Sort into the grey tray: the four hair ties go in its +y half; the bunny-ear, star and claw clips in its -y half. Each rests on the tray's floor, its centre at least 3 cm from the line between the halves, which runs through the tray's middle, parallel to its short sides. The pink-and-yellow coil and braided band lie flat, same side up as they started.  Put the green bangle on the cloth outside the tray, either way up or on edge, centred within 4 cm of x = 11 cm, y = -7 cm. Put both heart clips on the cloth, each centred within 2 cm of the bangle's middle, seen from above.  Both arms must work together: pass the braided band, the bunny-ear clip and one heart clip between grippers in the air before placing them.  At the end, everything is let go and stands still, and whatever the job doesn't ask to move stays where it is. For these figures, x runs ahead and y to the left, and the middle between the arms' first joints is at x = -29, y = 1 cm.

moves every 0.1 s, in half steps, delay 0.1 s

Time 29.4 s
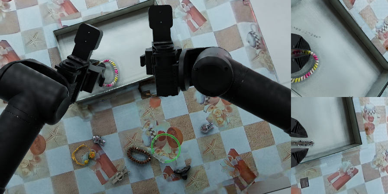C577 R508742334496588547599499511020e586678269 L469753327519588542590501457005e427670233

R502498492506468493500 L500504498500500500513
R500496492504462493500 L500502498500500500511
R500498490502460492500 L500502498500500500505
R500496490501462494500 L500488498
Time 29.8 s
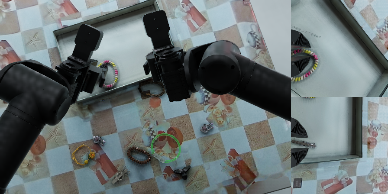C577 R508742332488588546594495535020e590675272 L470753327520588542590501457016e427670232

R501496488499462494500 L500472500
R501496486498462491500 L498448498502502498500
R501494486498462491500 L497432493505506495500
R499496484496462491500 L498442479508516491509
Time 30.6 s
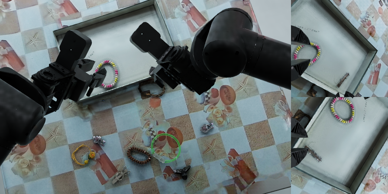C577 R507741323476593528559491580020e592662282 L470738320537582544580496441029e414663223

R499500477491464486500 L503490447513532484511
R499498477491464484500 L499494447512530484515
R499500475491464484500 L501496447511530486511
R499502477492466482500 L499498449511530486512
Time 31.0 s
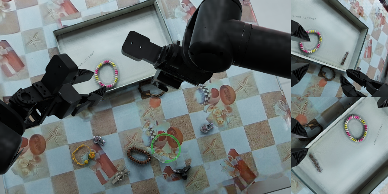C577 R507741317479597514535494593020e587655287 L471734310557571541563494423044e407659212

R499504473492466480500 L499500449512530484508
R499504473492466480500 L494502450512530484506
R501504476494468480500e447448519 L496504450511528486500
R502502488499482487500e465460513 L494506470506516493500
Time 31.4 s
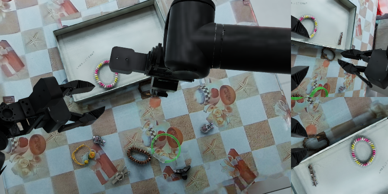C577 R507742311490599503511498599020e578647291 L472733300573560532543496410054e404659207

R503512496500488492500 L495506476503512495500
R505524495498490491500 L499500477506516491500e508516491
R500524490498490491500 L499504475506514493500e510518492
R499516496499492494500 L499502484505508495500
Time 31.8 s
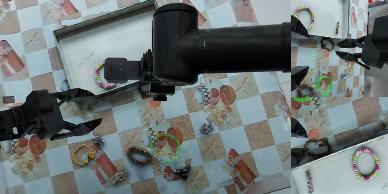C577 R507745308496600500501500600020e572643293 L472733294580554526532498405055e405660205

R498514500 L498500489503506496500
R500514502 L497502493501504496500
R500516500 L499502494502504498500
R498516498 L499500494502504498500
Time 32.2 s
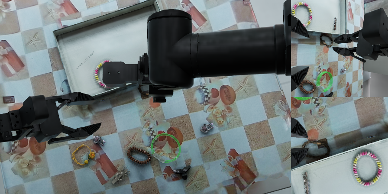C577 R507748308498600500498500600020e570643293 L472733292582552523528499404055e406662204

R498516498 L500500492500504498500
R500510498 L499502496
R500506498
Re494494501
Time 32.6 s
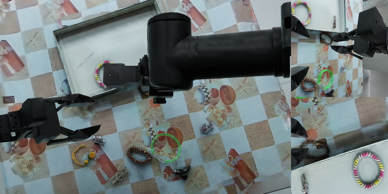C577 R507750308498600500498500600020e569644292 L472733291583551522526500403055e406662204

Re494494501
R499500504
hold
hold
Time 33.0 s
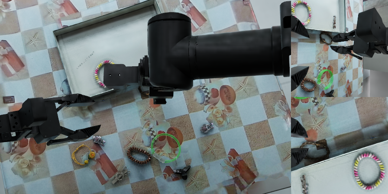C577 R507750308498600500498500600020e569643292 L472733291583551522526500403055e406662204

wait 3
R498508500
R498516500
R500528498
R502536498
R503530496498500498492
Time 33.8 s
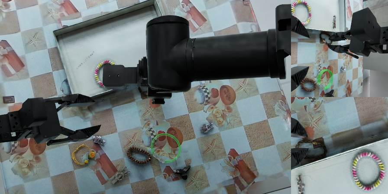C577 R507754308498600500498500600020e568645292 L472733291583551522526500403055e406662204

R503520496498500498492
R500508498500500500488
R503504496500500500490
R501504494498500500492
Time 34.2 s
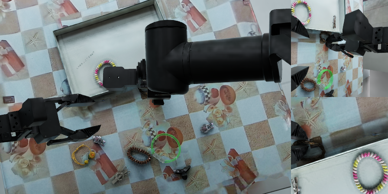C577 R507757309499600501498499600009e566646291 L472733291583551522526500403055e406662204

R502504492498500500494
R502504492498500500495
R502504492498500500495
R502504492
R502504492
R502494492498500502494
R502484492497500504494
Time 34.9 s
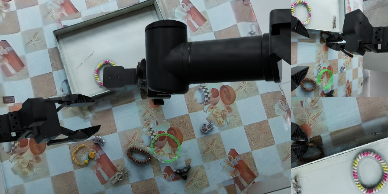C577 R507757309499600501498499600007e567646291 L472733291583551522526500403055e406662204

R501462496498500510495
R498444502501500515495e559486510
R498436502500500518495e570486509
R495436497498500520495
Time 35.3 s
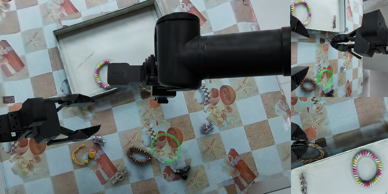C577 R507749308492600500498500600007e574644293 L472733291583551522526500403055e406662204

R498452498499500516495
R496466501501500513495
R498484498
R498492498
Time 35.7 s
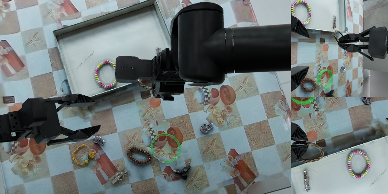C577 R507741308482598500498500600007e584642293 L472733291583551522526500403055e406662204

hold
hold
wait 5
R500494492500494500495 L514498503
R497490483500490498495 L527498506
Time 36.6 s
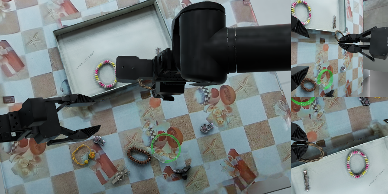C577 R506740307481598500497500600007e584641293 L472733291583551522526500403055e406662205

R495482466500480498495 L552496513
R492478451498474498495 L566498516
R492484461500480498495 L551496511
R490490469500484498495 L541498511
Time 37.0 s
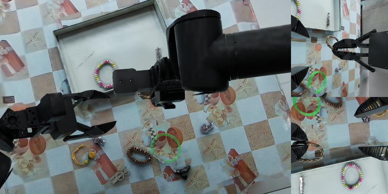C577 R506737302482598497486500599007e584638294 L481733293583551522526499403055e408664207

R488492471500486500495 L538502512
R485490472500486500495 L543500511
R493496484500492500495 L521500506
R494498491 L517500506
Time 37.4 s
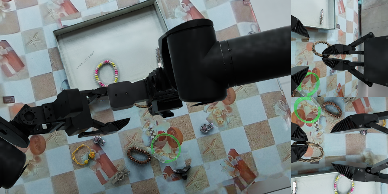C577 R503734296483598496476500597007e582636295 L489733295584550522526499403055e410666209

R495502495500498498495 L519500506
R493502492 L522500505
R493500494 L515500505e510512502
R495500497 L513500505e510512500
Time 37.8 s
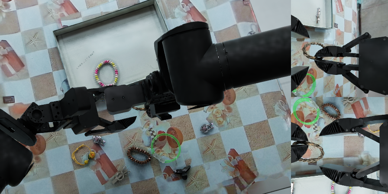C577 R502734295484599496475500597007e581636295 L492733296584550522526499403055e411667210

R494500499 L512498502
R496502499 L510500502
L512502502
L511500504
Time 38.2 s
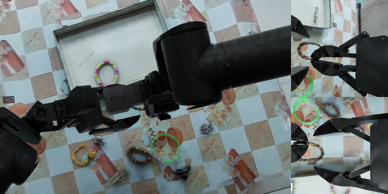C577 R502734295484599496475500597007e580636295 L495733297583551522526499403055e413669211

L506500501502500500492
L502500502502500500492
L500502500502500500484
L500502500500500500484
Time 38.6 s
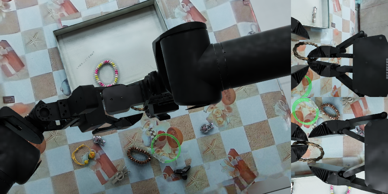C577 R502734294484599496475500597007e580636295 L496732297584550522526500403048e413669211

L500502500500500500484
L500502500500500500484
L500502498500502500484
L500500498500502500484
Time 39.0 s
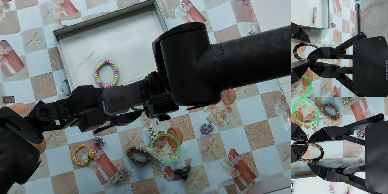C577 R502734294484599495475501597007e580636295 L496733298584550522526500403035e414669211

L500500498500500502492
L500502498500500502492
L502502498500502500492
hold
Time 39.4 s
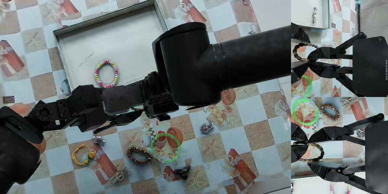C577 R502734294484599495475501597007e580636295 L496733298584550522526500403035e414669211

hold
hold
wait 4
R500498500500498500529
R500498500500498500529
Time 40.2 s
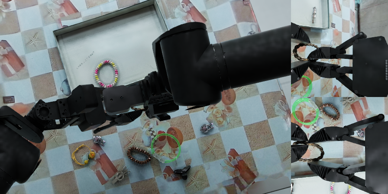C577 R502734294484599495475500597008e580636295 L496733298584550522525500403035e414669211

R500500500500500500524
R503504495500500500509 L497496504
R507490495 L497496504
R509476494 L497498504
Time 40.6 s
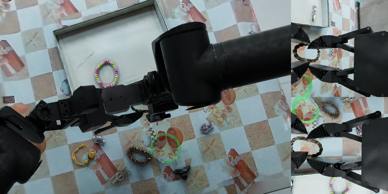C577 R501733295483599496474499597034e581636295 L497733297584550521524500403035e414669211

R520480502 L485498503500496500490
R529494506 L473498502500494500490
R552502505 L459498520500484500490
R569504502498500502500 L454498535500474500490
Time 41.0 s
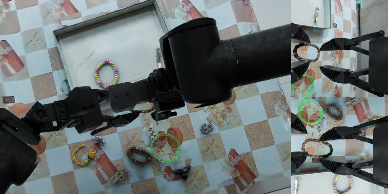C577 R505730296483598497474499597034e585633295 L493733298583550524527500404035e413669210

R566510477495498505506 L457498550500466502490
R555516450494498509506 L461498557500462502490
R532514456494498507505 L480494537500476500490
R523518450494498507510 L482498527500482500490
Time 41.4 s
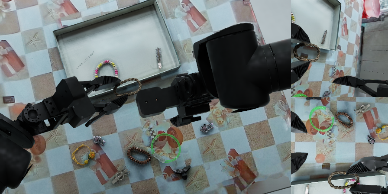C577 R516731292478597495473499596039e599633293 L486733307575551541548500412034e412668208

R516520436496498511509 L478500536500476500490
R523526419492498511506 L477500542500472500490
R521528421491496512508 L479500543500472500490
R520530423493496513506e548538467 L477500542498472500490
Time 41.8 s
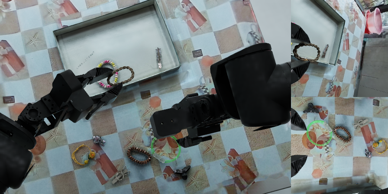C577 R518735280469595492471499596048e607637289 L482733314567552554562500422034e412669207

R523532421494498511505e546540465 L477500542498474500490
R519532420491498512500 L476502546500472500490e521522498
R518534424492498511500 L474506548500470500490e525526499
R522534433492498509500 L475508540500472500490
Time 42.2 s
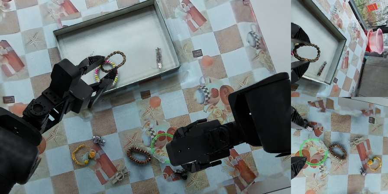C577 R520740267460591489469498595053e615643283 L478734323555552565577500436034e415672208

R516526444494498507500 L470508547500468500490
R518522455495500503500 L466512556498462500490
R511514470 L465518558498460500490
R509508486 L465522558500462500490
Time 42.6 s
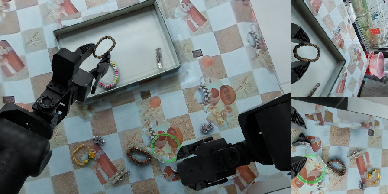C577 R522744258456589486468499595053e619646279 L473736332540553575588500453034e420676210

R505504495 L475544542500472500490
R505504495 L480562528498480500490
R505504495 L485546511498490500490
R505502497 L491542502
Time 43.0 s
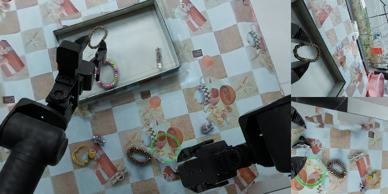C577 R523745257456588486468499595053e620646279 L468744341523553582596500472034e430682214

R504502499 L493548503
L496544497
L496524499
L496508501500498500514e511506498
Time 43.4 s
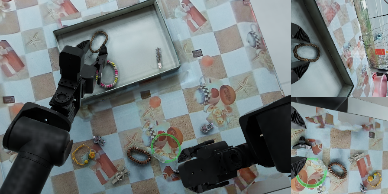C577 R523745257456588486468500595053e620646279 L467752341523553582596500473034e434684216

L498502502500498500511
L496502499500498500508
L496498501
L496486501
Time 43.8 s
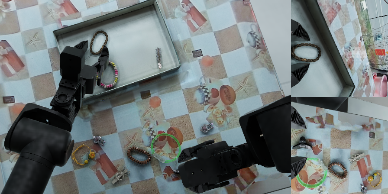C577 R523745257456589486468500595053e620646279 L467753341523553582596500473043e435684216

L496476501
L493468503
L494468501
L496470501
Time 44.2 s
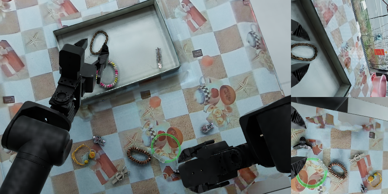C577 R523745257456589485468500595053e620646279 L468748341523553582596500473043e433684215

L494476501
L496480501
L494488501
L494490501
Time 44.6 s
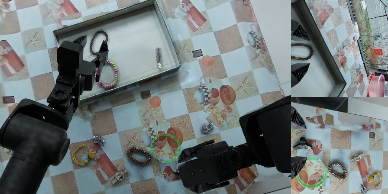C577 R523745257456589485468500595053e620646279 L468744341523553582596500473043e431683214

L492488500
L494484501
L493484503
L493490503
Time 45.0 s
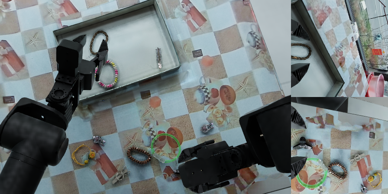C577 R523745257456589485468500595053e620646279 L468742341523553582596500473043e430682214

L493494503
L493496503
L493498503
L493498503
L493498503
L493498503
L493498503
L494498501
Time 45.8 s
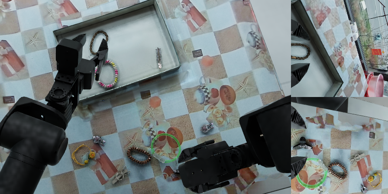C577 R523745257456589485468500595053e620646279 L468741342523553582596500473043e430682213

L496500499
hold
hold
hold
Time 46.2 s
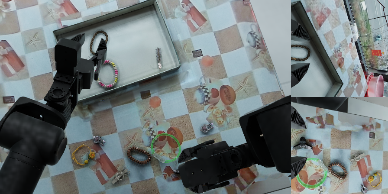C577 R523745257456589485468500595053e620646279 L467741342522553582596500474043e430682213

R500506500 L504498482495504503500
R500514500 L505498464491506506500
R498522500 L512496445486510509500
R496528499 L516496432481512510500
R498528500 L516492434481512510500
